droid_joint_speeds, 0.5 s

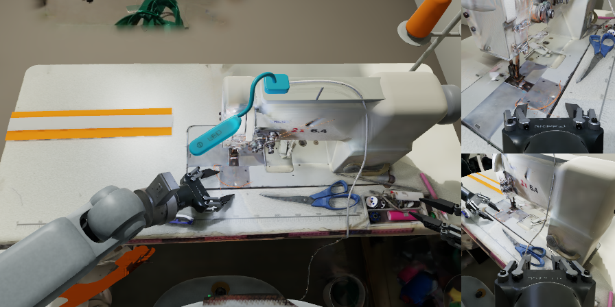R joints -127 57 83 118 24 -12 -66, 241 -375 167, 58 53 -62, 67 -74 0, 36. L joints 69 -46 13 -108 -22 24 13, 357 -7 7, 40 -69 -60, -87 -50 0, 68. Camera 99 26 756, 41 -6 -91, -5 -100 5

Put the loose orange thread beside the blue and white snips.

[0.00, 0.00, 0.00, 0.00, 0.00, 0.00, 0.00, 0.64, -0.01, 0.00, 0.00, -0.01, -0.01, -0.01, 0.00, 0.39]
